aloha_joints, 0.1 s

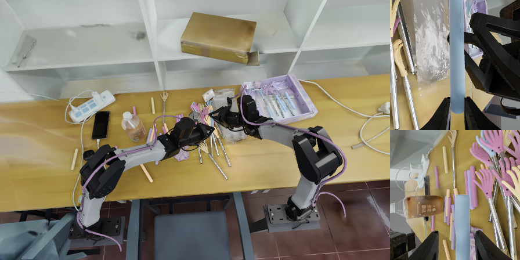R joints 25 106 61 12 -29 59, 414 -115 153, 46 75 -47, -4 -52 -86, 31. L joints -53 124 83 14 7 -71, 350 -97 147, 44 -78 -44, -2 -50 86, 11. Camera -85 -15 974, 47 -1 -88, -7 -100 -2
[-0.923, 2.165, 1.453, 0.249, 0.115, -1.240, 0.13, 0.437, 1.856, 1.073, 0.212, -0.511, 1.029, 0.35]

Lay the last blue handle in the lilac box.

[-0.923, 2.165, 1.453, 0.249, 0.115, -1.240, 0.00, 0.442, 1.895, 1.090, 0.232, -0.507, 1.046, 0.36]
